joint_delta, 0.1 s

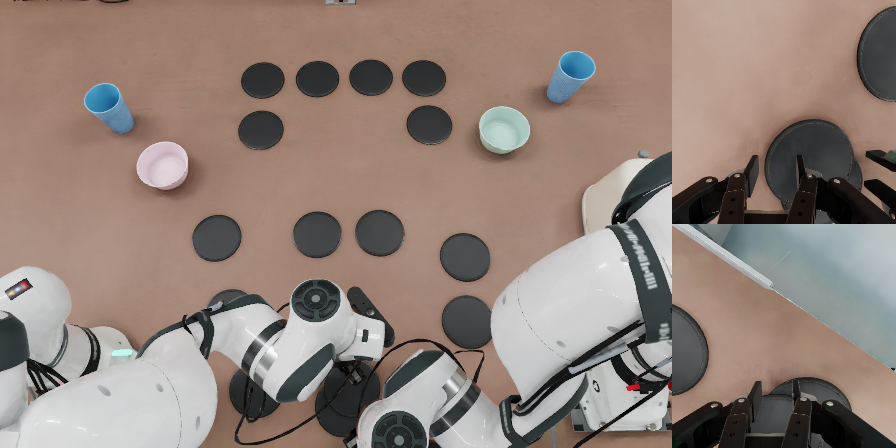R joints 65 24 36 -136 -37 153 -83, -114 -40 30, 4 4 -100, -57 82 1, 36. L joints 42 -29 -136 -134 -63 148 14, -7 14 32, -16 -12 -98, -80 -57 20, 42. Camera -90 17 1032, 36 1 -93, -1 -100 -2

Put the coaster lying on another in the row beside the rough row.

R499493503495507493492501
